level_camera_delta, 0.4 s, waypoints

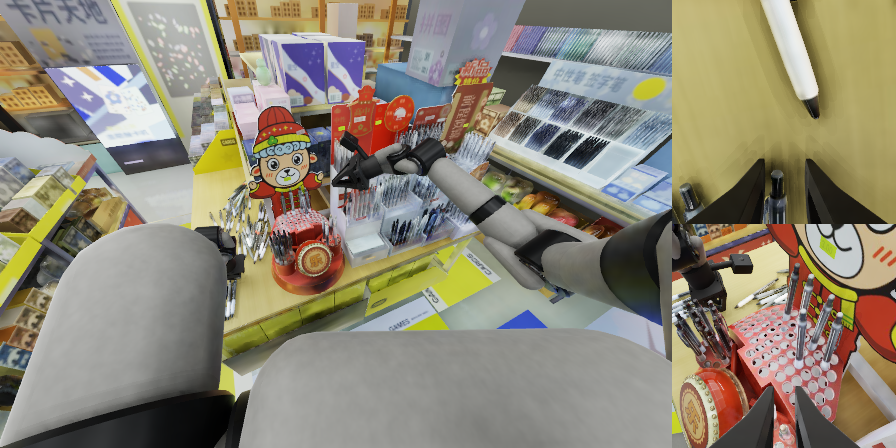R 6 345 515, -84 53 10, 13 1 99, 11. L -339 661 398, -3 99 16, 97 -1 23, 20. Base. Camera 676, 1 71 71, 100 -2 0

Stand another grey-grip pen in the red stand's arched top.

R500500500500500500501 L504502489500499499502 B500500500
